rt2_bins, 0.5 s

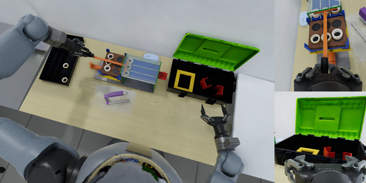R 419 -331 117, 93 27 -26, 28 -96 0, 103. L 509 385 176, 23 -45 -86, -96 3 -28, 21. Camera 124 8 948, 30 8 -95, 25 -97 0

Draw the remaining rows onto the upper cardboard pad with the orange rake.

0 128 128 128 128 128 128 0 129 171 128 128 128 129 255
